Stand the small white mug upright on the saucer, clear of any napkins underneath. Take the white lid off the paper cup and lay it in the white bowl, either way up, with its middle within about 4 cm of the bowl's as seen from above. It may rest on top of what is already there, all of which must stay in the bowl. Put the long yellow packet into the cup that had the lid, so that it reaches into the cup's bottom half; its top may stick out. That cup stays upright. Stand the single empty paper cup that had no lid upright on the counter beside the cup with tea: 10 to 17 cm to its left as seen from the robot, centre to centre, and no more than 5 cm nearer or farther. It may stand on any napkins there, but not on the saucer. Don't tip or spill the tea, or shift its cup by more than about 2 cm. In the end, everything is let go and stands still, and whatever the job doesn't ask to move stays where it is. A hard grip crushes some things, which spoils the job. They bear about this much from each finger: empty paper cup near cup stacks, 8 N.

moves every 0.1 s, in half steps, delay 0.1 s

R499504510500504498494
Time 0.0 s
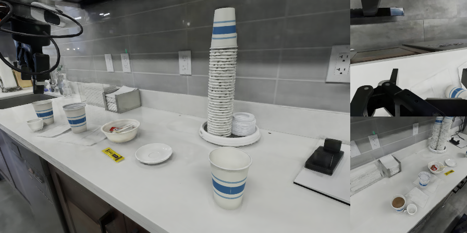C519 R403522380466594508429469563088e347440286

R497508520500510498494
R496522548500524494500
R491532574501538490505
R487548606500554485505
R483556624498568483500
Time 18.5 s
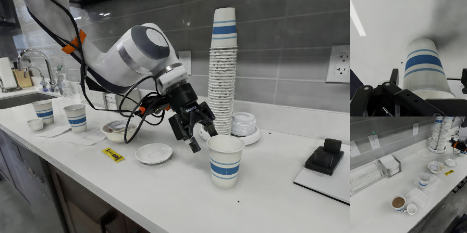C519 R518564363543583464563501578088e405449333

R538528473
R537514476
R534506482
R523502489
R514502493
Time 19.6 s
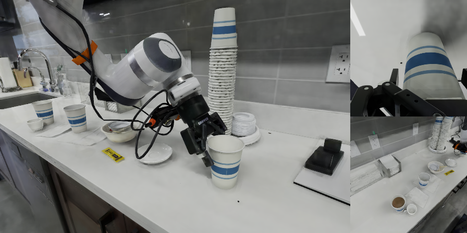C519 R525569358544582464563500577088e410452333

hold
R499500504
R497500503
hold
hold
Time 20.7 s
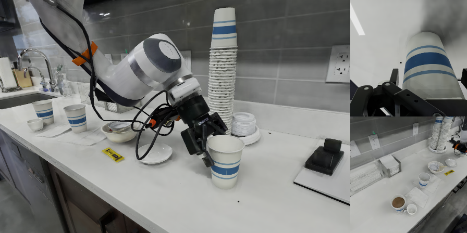C519 R525569358544582464564500577088e410452333

R498500500500500500490
R498500500500500500493
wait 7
R503498495
R510498492
R516496487
R520496485
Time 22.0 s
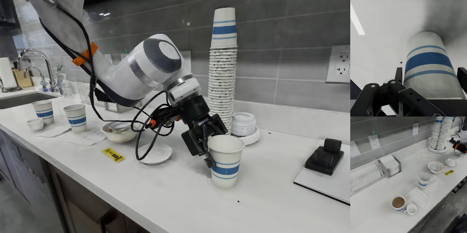C519 R525569357544582464564500577078e410452333

R524490486
R526486488
R525480490
R523476491
R518456494
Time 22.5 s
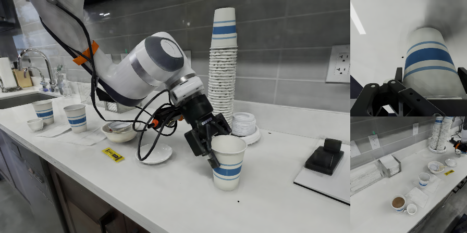C519 R528567355545581463565499576078e410452332

R513436497501496504500
R484426513501494504500
R457422524500492506500
R417420543499490506500
R384422557498488508500
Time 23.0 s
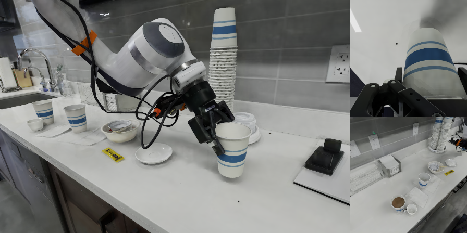C519 R528557358548581465562497578078e405449331

R364420564498486508500
R356418564498486508500
R353416558498488508500
R356418554498488508500
R357418552498486508500
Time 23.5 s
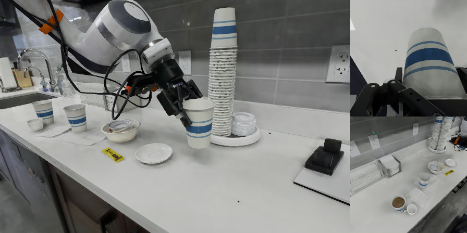C519 R507544373550581469555497583078e390441329

R361420553498486508500
R361422553496486507500
R362422554496486507500
R362426556496484507500
R362430556496484507500
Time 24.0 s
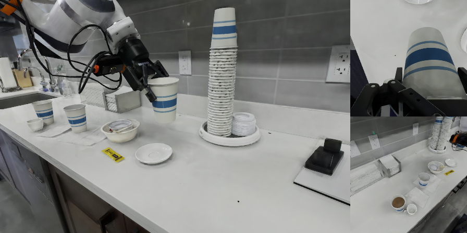C519 R485531387552581473548497588078e374436324

R362438558496482507500
R362442558497482505500
R361450560497480505500
R361456561496480507500
R359464561496480507500
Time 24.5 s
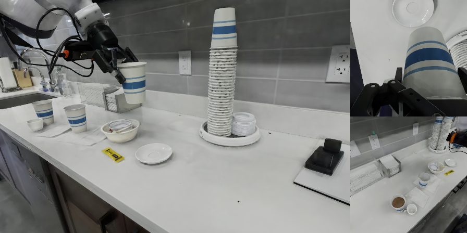C519 R462521401556581479538497592078e363434319

R360470563496480507500
R360478563496478507500
R361484566496478507500
R361490566497478505500
R361494568497480505500
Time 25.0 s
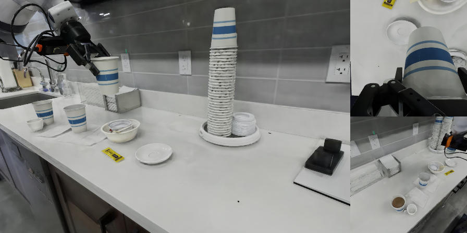C519 R440518415557581486526498597078e357434317

R363494568499482506500
R362494570499482506500
R365492575499482506500
R364494579496482507500
R365496583496482507500
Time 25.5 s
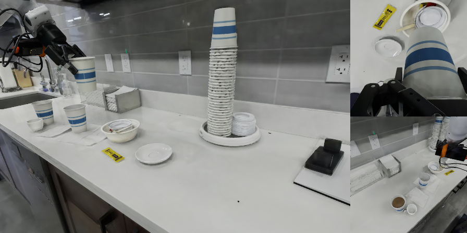C519 R414517429560580496510497599078e355435318

R364500587496482509500
R364502587496482509500
R366502588494482507500
R368500590494480507500
R369498593495480505500
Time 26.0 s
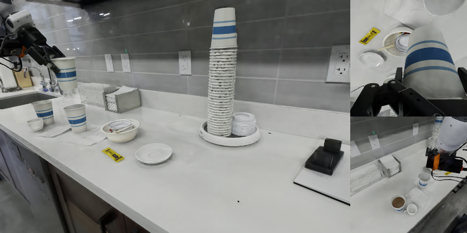C519 R389517444559581504496498600078e356435325

R371498593495480505500
R371498593495482505500
R371500595495482505500
R371500595495482505500
R368502596493480504500
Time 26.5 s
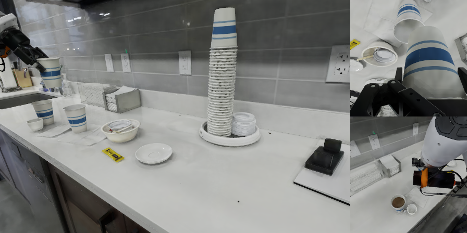C519 R367517458558581512483497599078e360438337

R368502596493480504500
R368502596493482504500
R369502595493482504500
R369504595493482504500
R369504595492482506500
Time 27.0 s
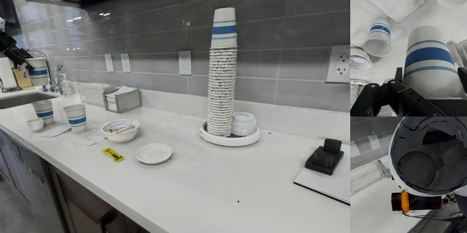C519 R341516475556580522467497594078e360445355

R369510595492482506500
R500500500500500500500
R500500500500500500500
R498496501
hold
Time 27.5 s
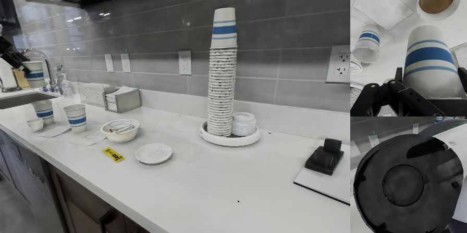C519 R337520478556580522466498594078e359449361

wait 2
R503504511
R509510521498496501500
R522522543498492501500
R531532564496488501500
R530538584494480500500
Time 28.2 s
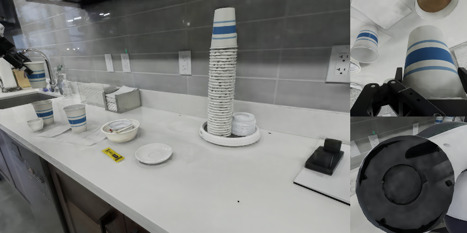C519 R338521480556580523466497594078e359450362

R523542595494476500500
R493536599494468500500
R466528601494462500500
R438518596494458500500
R422510589496456501500
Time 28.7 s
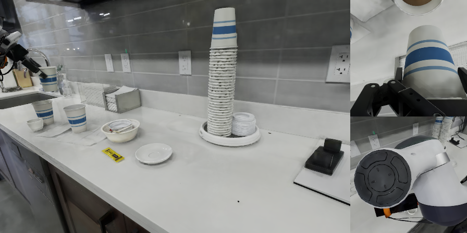C519 R339528497552580532449499586078e360458370

R414506585496454501500
R415506584496454501500
R415516575496458501500
R414526569496460501500
R415544549496468501500
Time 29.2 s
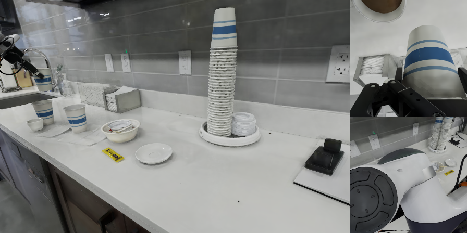C519 R324529507542580542430499572078e356464376

R417556533496474501500
R428568508496486501500
R436572490496494501500
R448576476498502501500
R455576468500508502500
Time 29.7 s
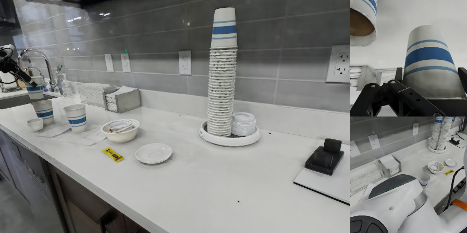C519 R307542508536582545422500563078e351471381

R466582464500510502500
R472588466500510502500
R485584478500508502500
R497578489
R504562499
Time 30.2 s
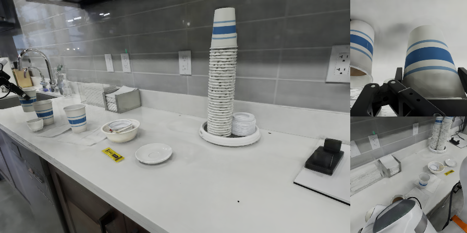C519 R301557502538583542425501566078e347474382

R507550504
R507540504
R503536503
R500530500
R497528497
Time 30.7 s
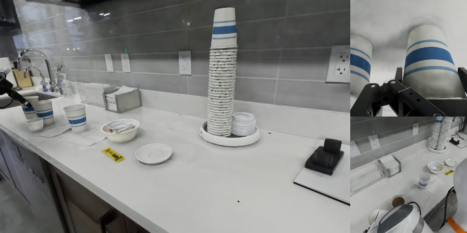C519 R301566502538583541426500567078e347477384

R497518497
R499510498
R502504500
R504504501
R506504501
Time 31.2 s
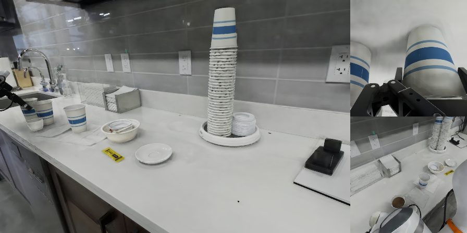C519 R300568501538583541426500567078e346478384

R506504501
R506504501
R504502501
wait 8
R502500499500500498510
R502500499500500500510
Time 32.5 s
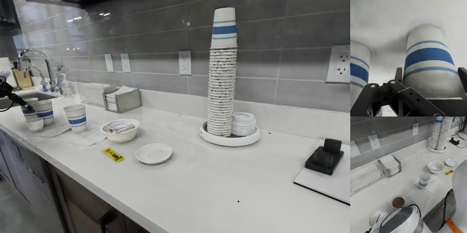C519 R301569502538583542426500567081e346478384

R500500498500500500507
R498494500
R498494500
R498494500
R498494500
R498496500
R498496500
R498496500
R488496489
R481498479
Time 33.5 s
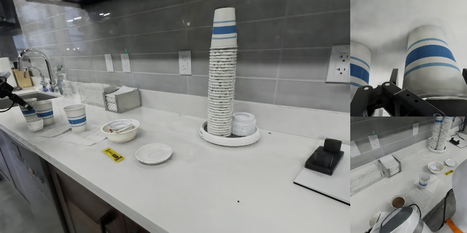C519 R301569502538583542426500567088e346478384

R467492461500500498500
R456486447
R455454443
R460424445
R477408453497500497500
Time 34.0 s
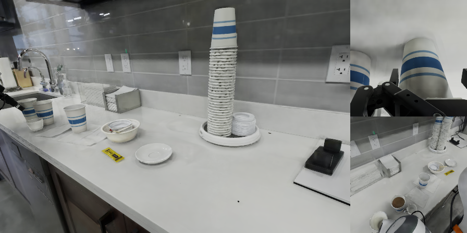C519 R292565496537582544425498566088e344474381

R491406461494498499500
R519424459489488501500
R543444453485478502500
R585464435480462507500
R614476418477450511500
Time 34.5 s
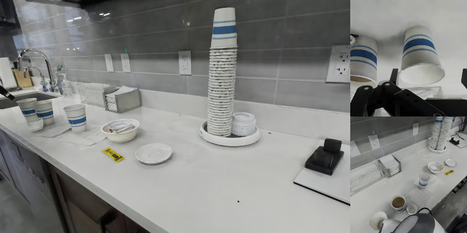C519 R293550490532583545420498560088e349463373

R642488398473442510500
R656492383473436508500
R652512374472432505500
R644528374472428503500
R616556391473430501500
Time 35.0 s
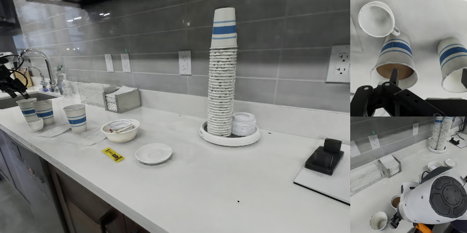C519 R320552475509593537404499527088e366448358

R588574413475432500500
R547580444481442501500
R516576469485452502500
R492556492491464504500
R480538507494474507500
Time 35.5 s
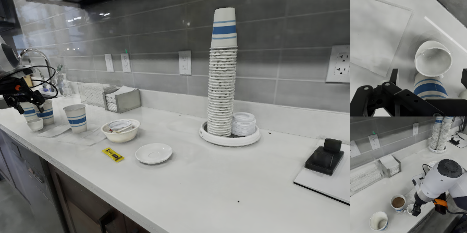C519 R334567461501597525400502496088e372444352

R481518518499482506500
R484504523501486504500
R487496526501490502500
R487490528503490503500
R489490528503492503500
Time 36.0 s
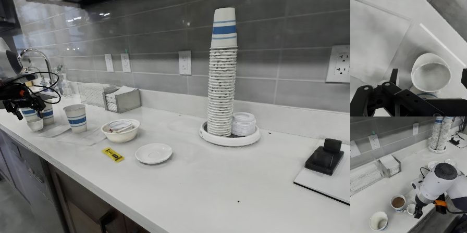C519 R333571460499597522400501492088e375446354

R489490528503492503500
R490492524503494503500
R489496518
R491498510
R493500504
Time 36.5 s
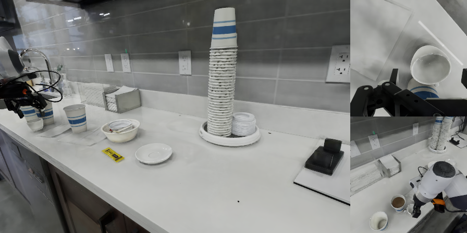C519 R332569463497597524401500489088e375447355

R496500499
R499498498
hold
R501498496
R503498497
R503498497
R503498497
R503498497
R503498497
R503498497
R503498497
R503498497
R503498497
R503498497
R503498497
R503500497
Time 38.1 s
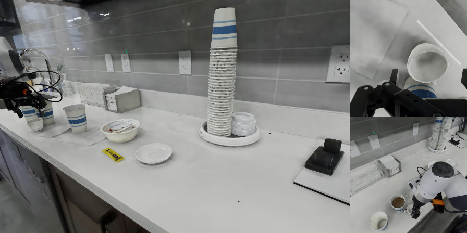C519 R331569464497597524401500488088e376447356

R503500497
R503502497
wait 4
R499510504
R498518510
R495536511
R492554515
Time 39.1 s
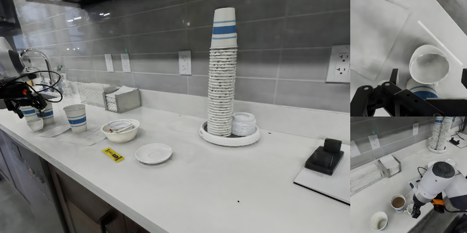C519 R333570463498597524401501489088e376448356

R486556515
R481554516
R481538518
R482524520
R482516520
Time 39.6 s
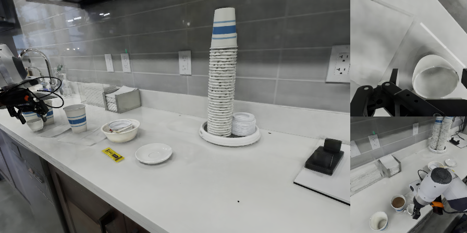C519 R333576462499597523401501490088e376450359

R482512520
R482512520
R482512520
R485512517500498502460
R489510512500498502460
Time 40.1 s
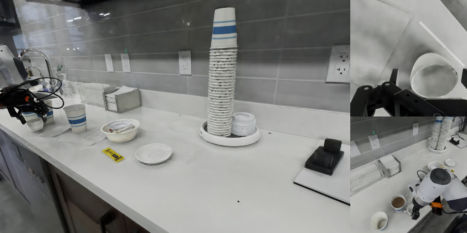C519 R332577464498597524401501489087e376450360

R494506507500498502460
R500502502500500500460
R502498500500500500470
R503498497498500500472
R503498497498500500472
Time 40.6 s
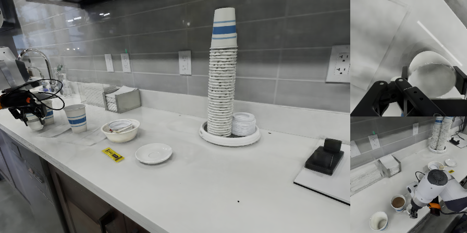C519 R331578465497597524401500488064e377452362

R503498497498500500472
R503498497
R503498497
R503498497
R503498497
R504486493
R503472488
R515456465
R529440441500496498490
R560428404501494496490
R586424373501494494490
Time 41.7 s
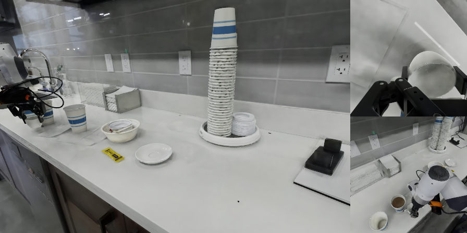C519 R331574463494597522401497489064e376449358

R597430370504494493490
R601450385505496487490
R611464388507496481490
R596472413509498480490
R616466410511496480490
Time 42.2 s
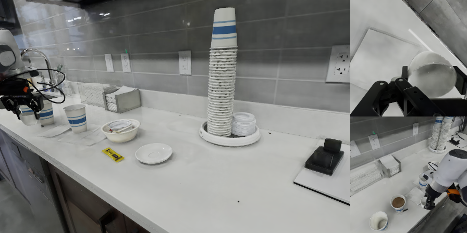C519 R343564443489598519401492485064e362437333

R636458403511496482490
R657460395508494485490
R665462394507494487490
R665470395504492491490
R662480399504492493490
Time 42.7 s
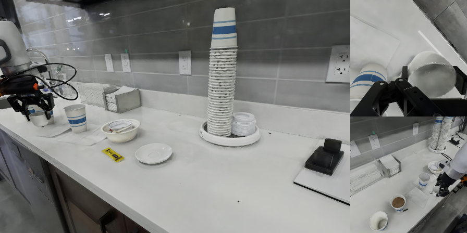C519 R367560429494597522401497483064e348436318

R659486402503490495490
R656490406503490497490
R653492409502490499490
R657494410500492498490
R659494409500492498490
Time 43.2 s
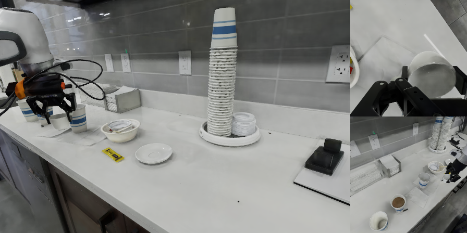C519 R399558412493597524402498478064e349435311

R662496407499490496490
R665500412499490496490
R667504421497488497490
R670514434496488499490
R675522445496488499490
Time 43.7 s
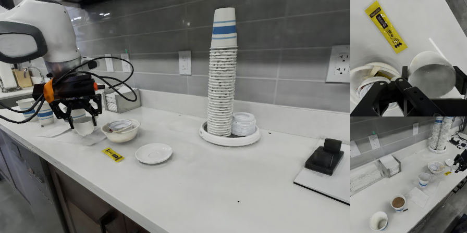C519 R426557397494597524403501475064e355435312

R680536459498488501490
R683548468496490501490
R682558482496490501490
R679566494496490501490
R656564503496490501490
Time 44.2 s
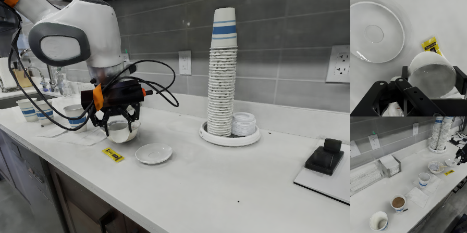C519 R456562390494597524404501471064e374436321

R636562508496490501490
R601548509496492501490
R575536507498492501490
R547520504498494501490
R528510497
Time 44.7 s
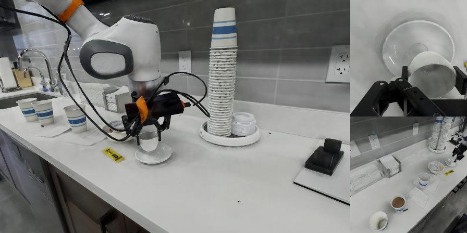C519 R476571392492597524405500468064e392442330

R516504494
R511502490
R509502490
R509502490
R509502490
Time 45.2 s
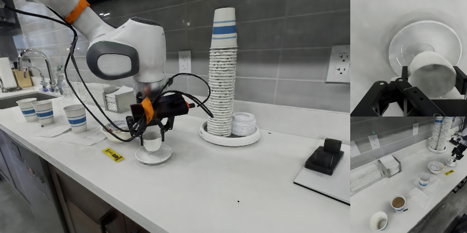C519 R477571392492597523405500467064e394443331

R506502491
R503502497
R502502500
hold
hold
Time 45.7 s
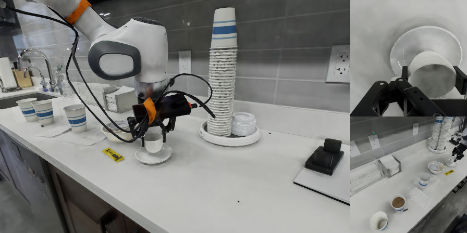C519 R478572391492597522406500466064e395443331

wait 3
R497508505
R496518509
R495526511
R497532512
R499524510
R504516509
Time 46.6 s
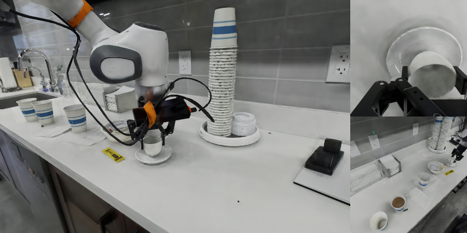C519 R477575391490597521406498466064e396444332

R508506510
R508502510
R508500510
R504502509
R500502506502502499525
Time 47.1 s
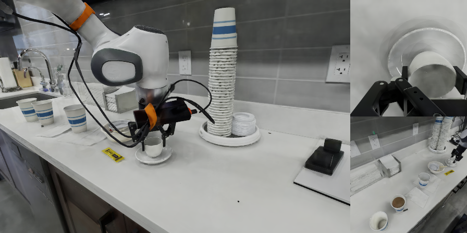C519 R478576392491597522406499466063e397444333

R497502503502502500525
R498502501500502500525
R498502500500500500517
R496502499500500500508
R496502499
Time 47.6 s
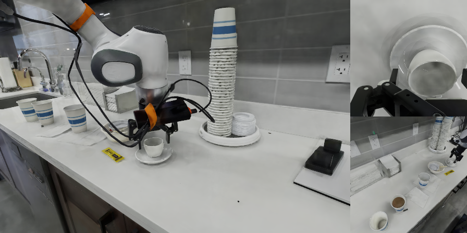C519 R478576392492597522406500466089e397444333

R497502497
R497502497
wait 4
R500484500
R500470500
R494446500
R485422500500498500500
R449416497501488502500
